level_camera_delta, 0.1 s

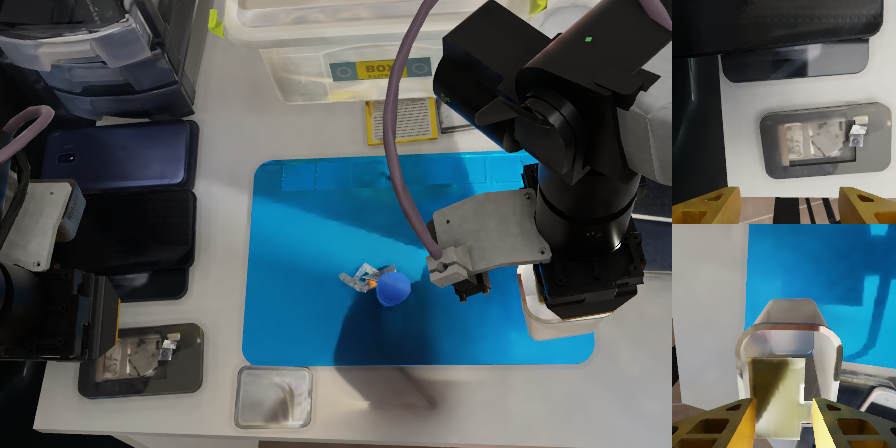R 92 597 228, 3 100 -4, -12 5 99, 26. L -296 604 210, 1 98 20, 100 0 -5, 45. Camera 702, -12 90 42, 99 13 0

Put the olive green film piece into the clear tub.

R504493501504500503496 L500500500500500500501
